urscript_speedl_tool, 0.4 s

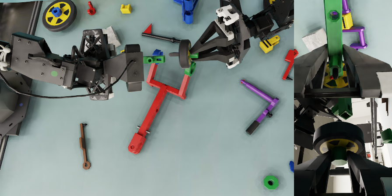R -47 579 335, -93 -9 -36, -1 98 -22, 18. L -252 584 347, 4 83 56, -9 56 -82, 16. Camera 707, -25 89 37, 96 27 0

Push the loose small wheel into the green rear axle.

speedl(in_tool([0.000, -0.001, 0.001, 0.00, 0.01, -0.01]), a=5) # right
rq_move(246) # right
speedl(in_tool([0.000, -0.001, -0.002, 0.00, 0.00, 0.00]), a=5) # left
rq_move(255) # left
